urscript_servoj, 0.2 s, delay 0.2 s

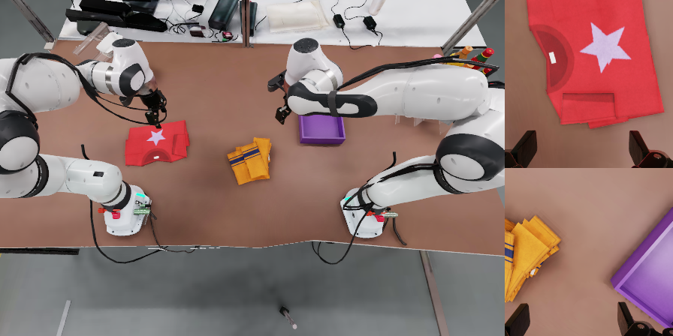R joints 23 -11 24 -136 5 124 5, 310 -181 244, 1 -1 -100, 64 -77 2, 86. L joints -8 -18 -17 -153 -13 126 -101, 323 370 186, -17 -2 -99, 98 -5 -17, 86. Camera -245 -20 1088, 36 -1 -93, 1 -100 1
servoj([0.4027, -0.1989, 0.4108, -2.3690, 0.0864, 2.1612, 0.0894]) # right
rq_move(0) # right
servoj([-0.1405, -0.3176, -0.2915, -2.6624, -0.2282, 2.1977, -1.7639]) # left
rq_move(0) # left

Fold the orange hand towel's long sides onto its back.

servoj([0.4477, -0.0900, 0.4871, -2.3371, 0.0628, 2.2366, 0.1540]) # right
servoj([-0.1741, -0.3773, -0.3565, -2.7974, -0.3319, 2.2991, -1.9612]) # left
